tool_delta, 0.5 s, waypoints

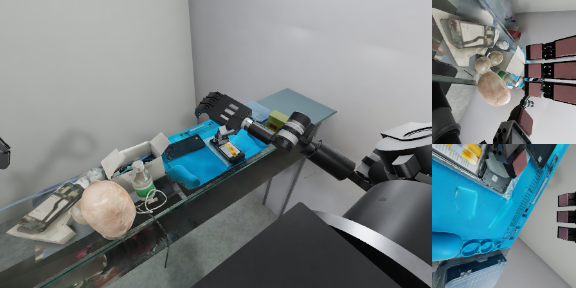R -1 541 711, -83 55 0, -7 -10 99, 100, tips -31 89 163, 22 194 214, 18 219 189, 19 239 159. L -456 313 280, 98 -19 -3, -8 -26 -96, 40, tips -21 -99 156, -32 -139 155, -37 -159 131, -36 -177 103. Base. Head -36 41. Camera 595, 0 66 75, 100 0 0

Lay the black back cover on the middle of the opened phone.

R549432580506492517499t500500500i500500500m500500500r500500500 L500500500500500500499t501500500i500500500m500499501r500500500 B500500500 E500500
